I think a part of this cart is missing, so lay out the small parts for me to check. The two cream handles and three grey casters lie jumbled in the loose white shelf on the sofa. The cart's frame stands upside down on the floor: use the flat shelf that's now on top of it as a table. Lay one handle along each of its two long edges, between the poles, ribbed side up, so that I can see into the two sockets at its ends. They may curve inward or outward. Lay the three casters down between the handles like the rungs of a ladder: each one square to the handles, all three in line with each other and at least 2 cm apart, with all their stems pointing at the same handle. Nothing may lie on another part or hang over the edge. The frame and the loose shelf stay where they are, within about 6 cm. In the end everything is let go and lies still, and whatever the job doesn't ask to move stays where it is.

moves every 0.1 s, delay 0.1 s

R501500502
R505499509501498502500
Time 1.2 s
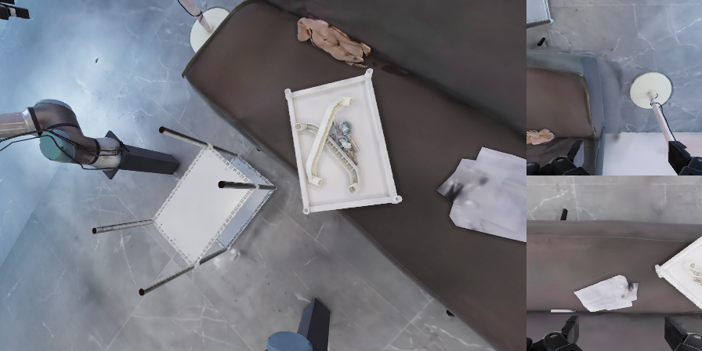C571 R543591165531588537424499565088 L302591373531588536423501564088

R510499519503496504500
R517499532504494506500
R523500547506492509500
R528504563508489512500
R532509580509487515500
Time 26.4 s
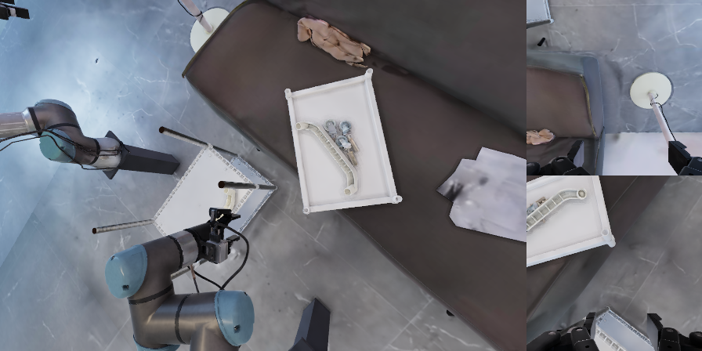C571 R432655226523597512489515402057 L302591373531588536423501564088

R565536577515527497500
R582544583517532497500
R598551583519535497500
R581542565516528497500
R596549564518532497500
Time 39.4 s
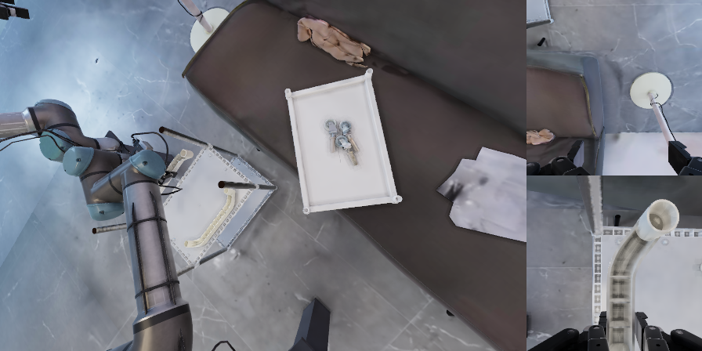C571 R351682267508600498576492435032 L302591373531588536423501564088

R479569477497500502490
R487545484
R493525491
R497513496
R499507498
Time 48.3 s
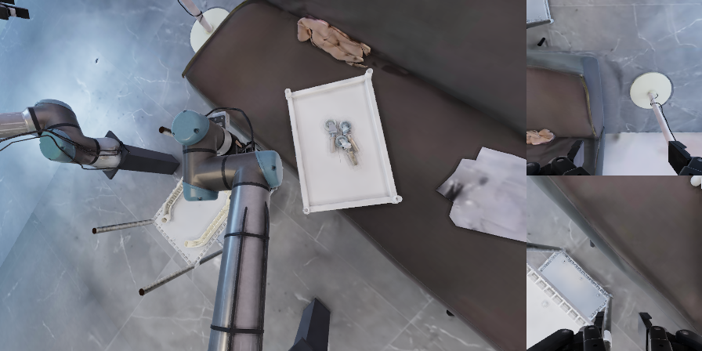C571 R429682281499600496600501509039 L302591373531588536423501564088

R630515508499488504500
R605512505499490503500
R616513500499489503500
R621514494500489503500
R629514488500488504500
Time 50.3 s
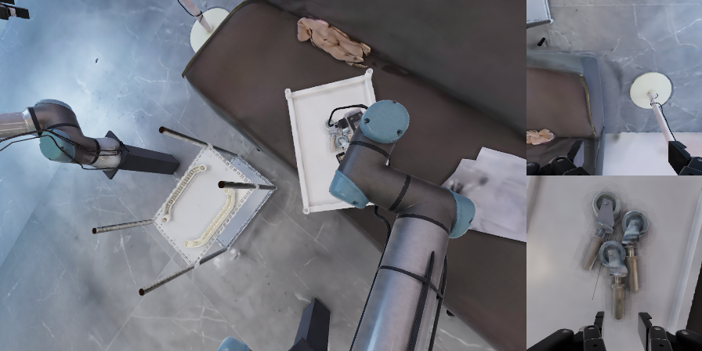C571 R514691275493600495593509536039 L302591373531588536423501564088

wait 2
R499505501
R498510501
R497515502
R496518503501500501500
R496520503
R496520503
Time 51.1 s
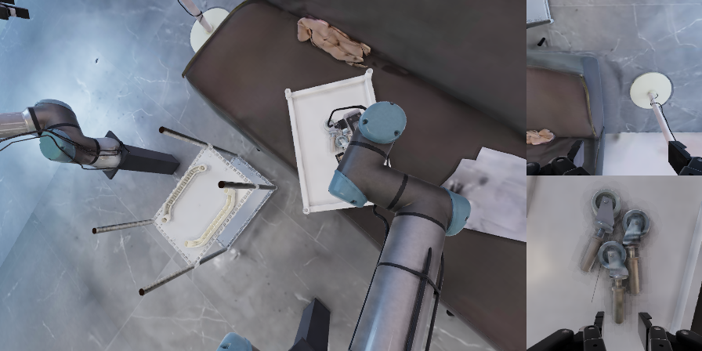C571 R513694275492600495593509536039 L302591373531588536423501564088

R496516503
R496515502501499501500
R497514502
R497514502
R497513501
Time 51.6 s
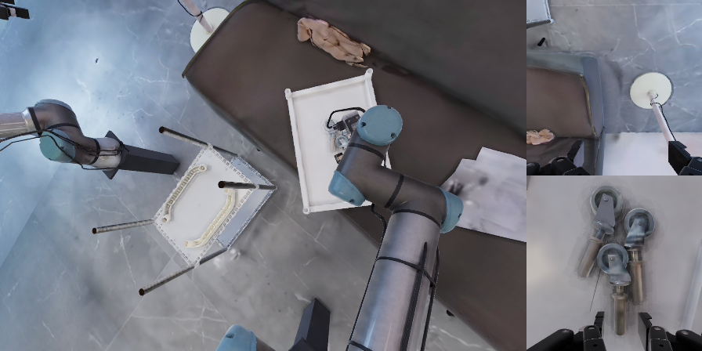C571 R512699276492600495593510536039 L302591373531588536423501564088

R498513500
R498512500
R498511500
R499509500
R499508500
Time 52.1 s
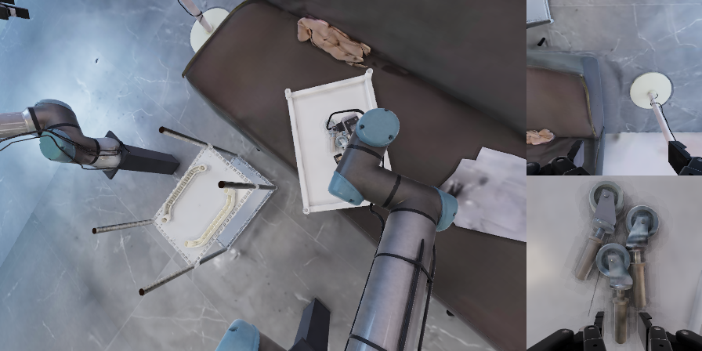C571 R512702276491600496593510537039 L302591373531588536423501564088

R499507500
R499507500
R499506500
R499506499
R499506499
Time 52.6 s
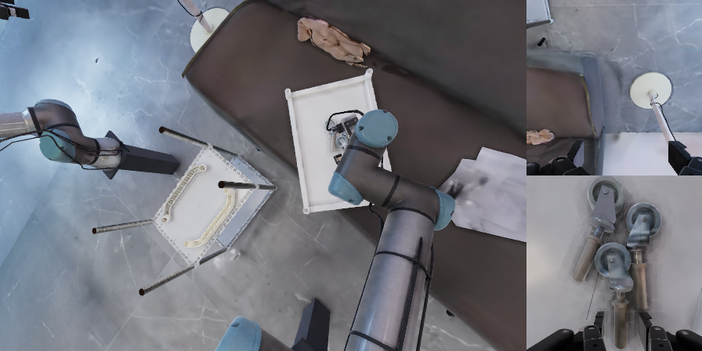C571 R512704276491600496593510537039 L302591373531588536423501564088

R499505499
R499505500
R499505500
R499504500
R499504500
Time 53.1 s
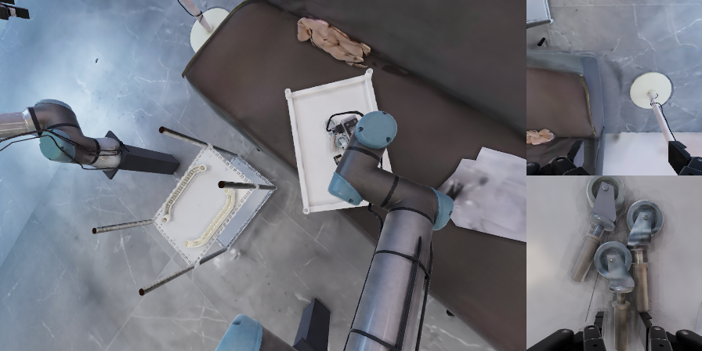C571 R511706276491600496593510537039 L302591373531588536423501564088

R499504500
R499505500
R499505500
R499505500
R499505500
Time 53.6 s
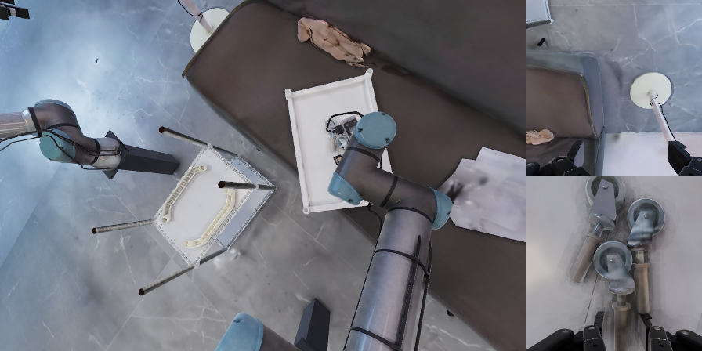C571 R511707276491600496593510537039 L302591373531588536423501564088

R499503500500500500462
R499502500500500500462
R499501500500500500462
hold
R500501499500500500473
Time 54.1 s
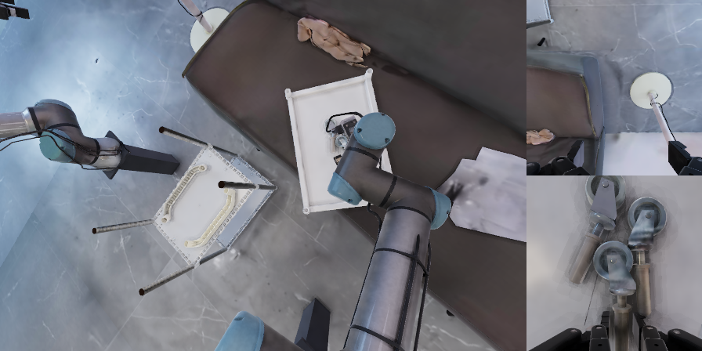C571 R511708276491600496593510537020 L302591373531588536423501564088

R500501499500500500488
R500501499500500500490
R500500499500500500490
R500500499500500500490
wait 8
R500495499
R500491499
R500478499
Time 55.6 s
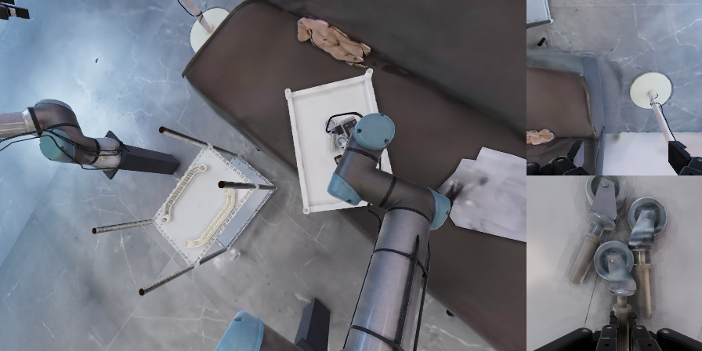C571 R511708276492600496593509537012 L302591373531588536423501564088

R500467500
R490453505501498499490
R481444509501496498490
R464437513502494497490
R451434517502492497490
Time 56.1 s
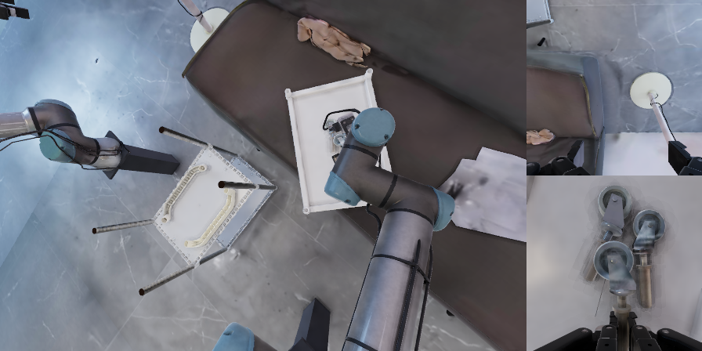C571 R509699276492600495592509538012 L302591373531588536423501564088

R440433520502491497490
R451448516502493497490
R447448517502493497490
R443448518502493497490
R436445521502493497490
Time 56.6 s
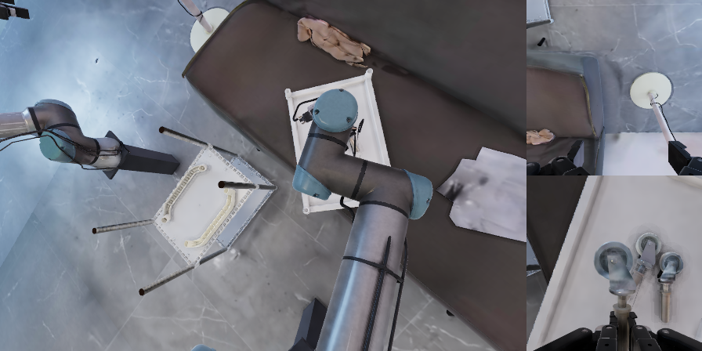C571 R493682281495600496589506545012 L302591373531588536423501564088

R449455517502494498490
R445454518502494497490
R442452519502493497490
R440451519502493497490
R440451519503492497490
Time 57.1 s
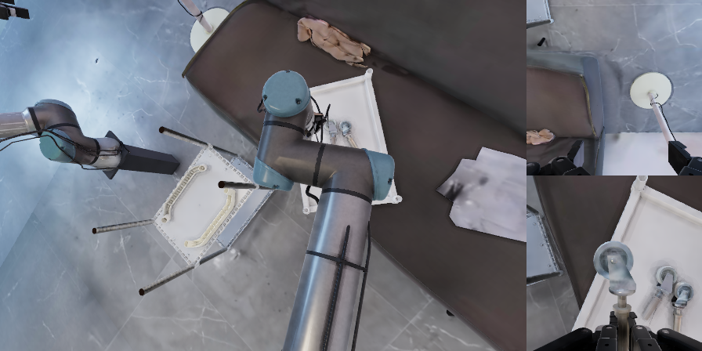C571 R476668287498600498586503551012 L302591373531588536423501564088

R447457517503492497490
R455463514503491497490
R469474510502493497490
R480484506501495498490
R489491504
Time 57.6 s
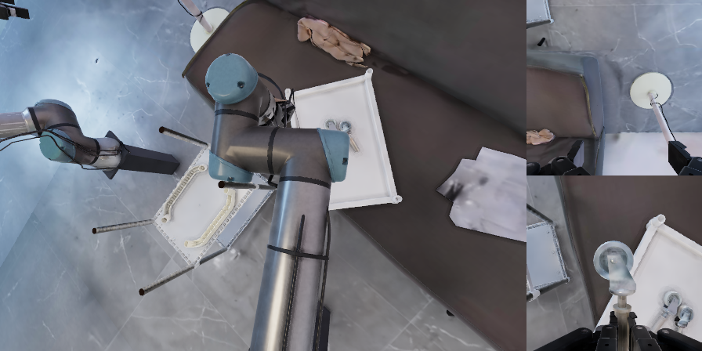C571 R461656292501600501581498559012 L302591373531588536423501564088

R495495502
R498497501
R499498501
hold
hold
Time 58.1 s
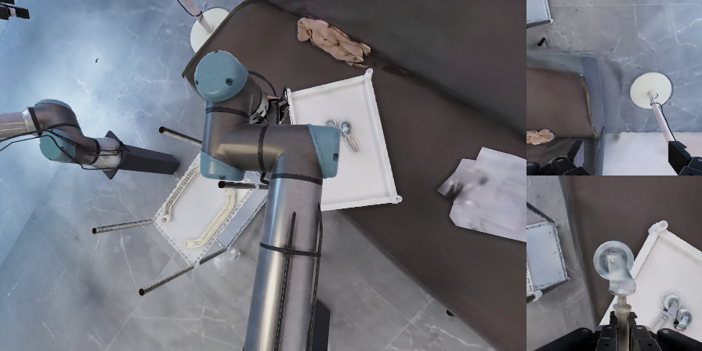C571 R459655293502600501580498560012 L302591373531588536423501564088

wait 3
R488506497
R453522489500499500490
R404545474500497499490
R410542475500497499490
R370560454500495499490
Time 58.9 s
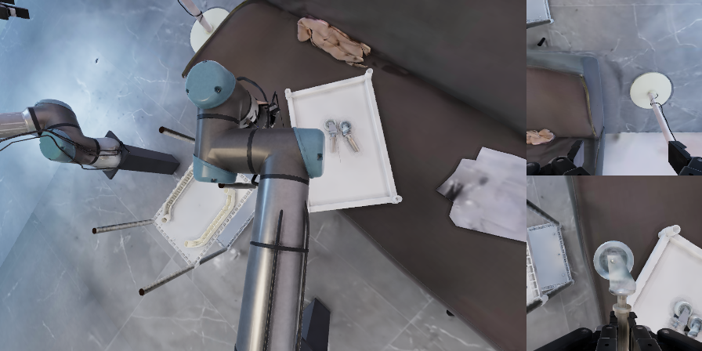C571 R449660291502600500579498561012 L302591373531588536423501564088

R398546461500496499490
R364563434500494499490
R395548445500495499490
R368564414500493498490
R400549430500495499490
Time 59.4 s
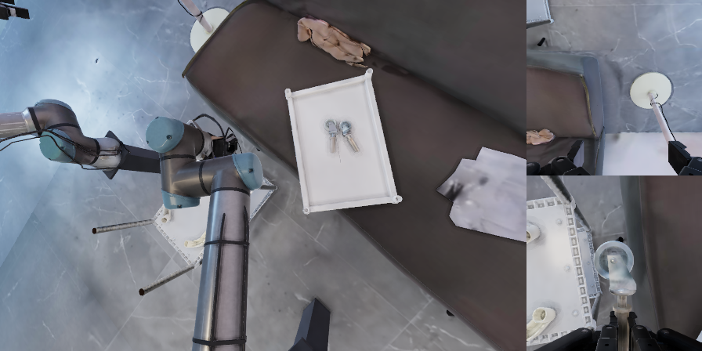C571 R414676277503600500576497565012 L302591373531588536423501564088

R382560402500494498490
R413545422501495499490
R405551401501495499490
R432538424501496499490
R433539416501496499490
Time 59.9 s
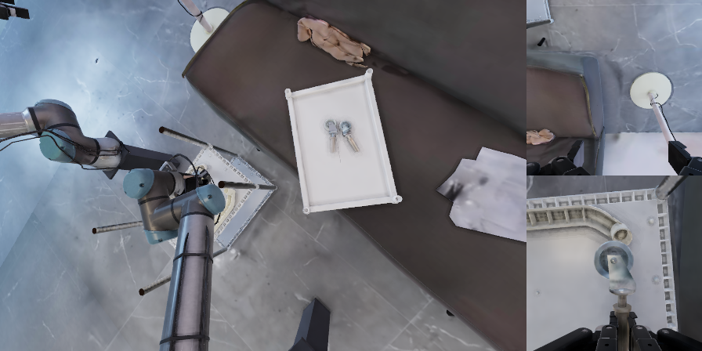C571 R382693252505600500572496569012 L302591373531588536423501564088

R447532427501496499490
R462522446
R476514464
R488506480
R494502490
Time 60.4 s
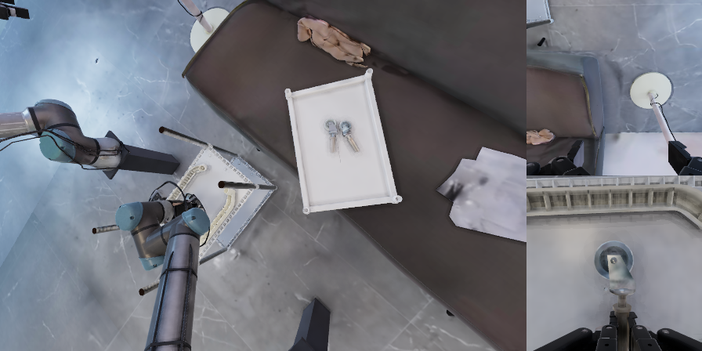C571 R367702233506600501569495572012 L302591373531588536423501564088

R497500496
R499499498
hold
hold
hold
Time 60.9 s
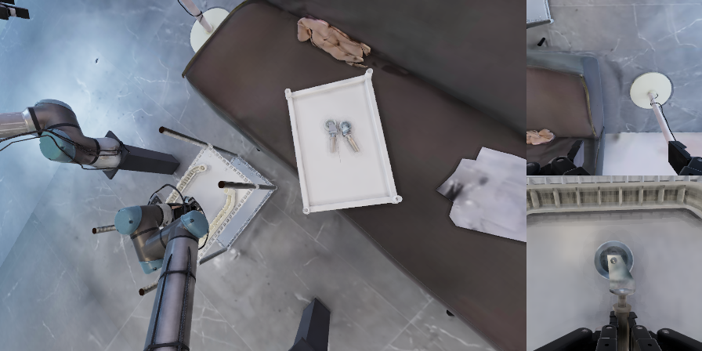C571 R366702231506600502569495572012 L302591373531588536423501564088

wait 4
R500503501499501501490
R500506501
R500508501499501502490
R499510501499501503490
R499509500
R500510499
R500509499
R500509499
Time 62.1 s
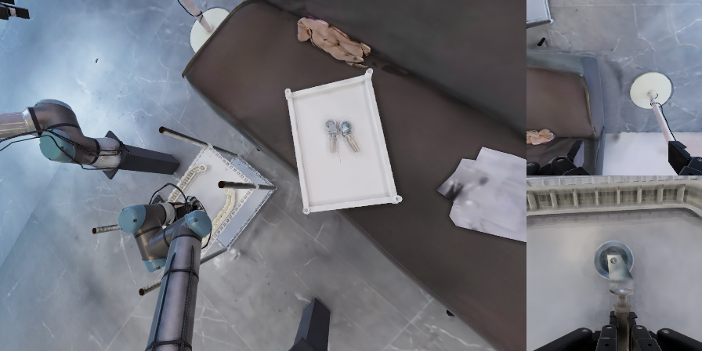C571 R366704231503600501570497571012 L302591373531588536423501564088

R500509499
R500509499499500501490
R500508499
R500508499
R500507499
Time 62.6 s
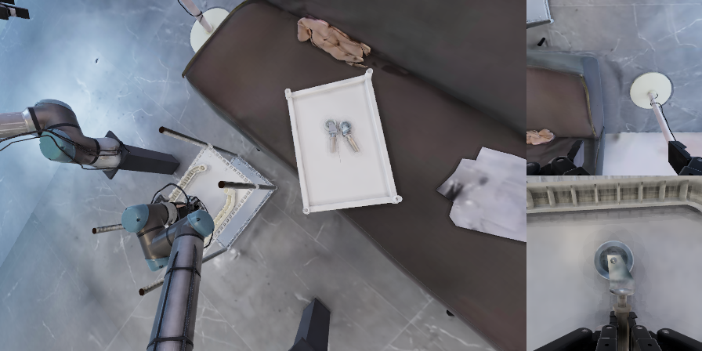C571 R366706231503600501570498571012 L302591373531588536423501564088

R500507499
R500507499
R500506499
R500506499
R500506499
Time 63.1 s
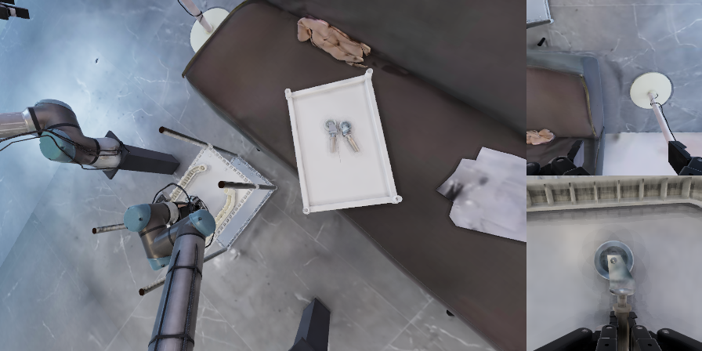C571 R366707231502600501570498571012 L302591373531588536423501564088

R500507499
R500507499
R500507499
R499506499
R499504499
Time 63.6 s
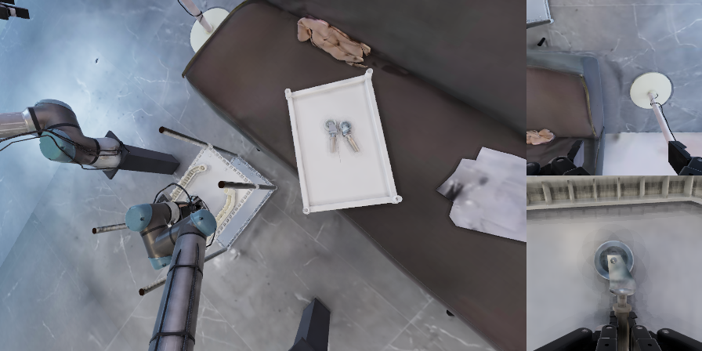C571 R366708232502600501570498571012 L302591373531588536423501564088

R500503499
R500503499
R499502499
R499502499
hold
hold
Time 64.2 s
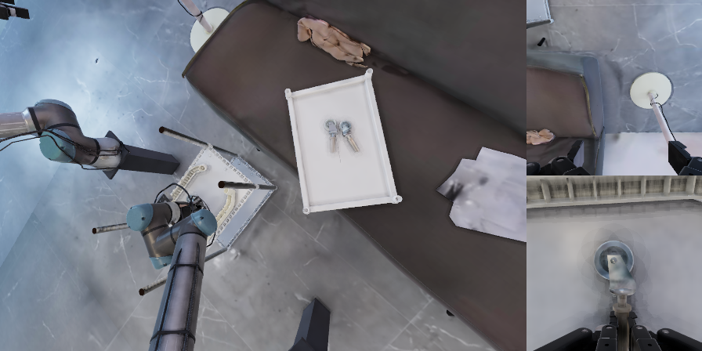C571 R366709231502600500570498571012 L302591373531588536423501564088

hold
hold
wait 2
R500500501500500501523
R501500501500500501523
R501500501500500500523
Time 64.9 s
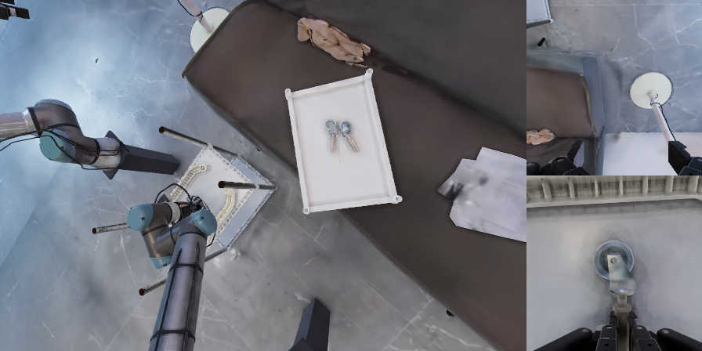C571 R366710231502600500570498571012 L302591373531588536423501564088

R501500500500500500523
R501500500500500500516
hold
hold
hold
